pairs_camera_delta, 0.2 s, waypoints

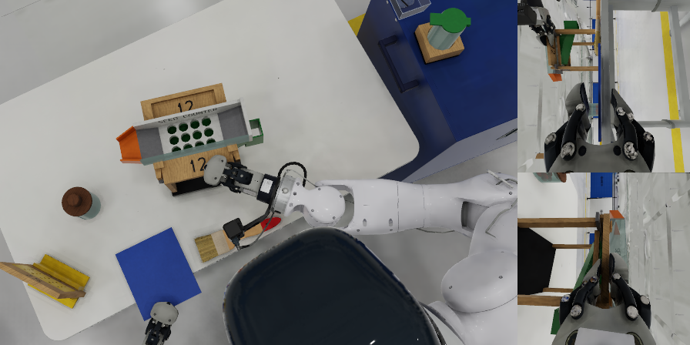R -99 -7 1099, -94 -32 8, -1 -21 -98, 12. L -208 310 1262, 37 -91 19, 0 21 98, 36. Camera 1299, 0 -20 -98

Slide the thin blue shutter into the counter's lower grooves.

R: position x=+0 y=-2 z=+0 rotation rx=+0.0 ry=+0.0 rz=+0.3 grip=-12 | L: position x=+3 y=-8 z=+0 rotation rx=+0.3 ry=+0.1 rz=+0.1 grip=-1
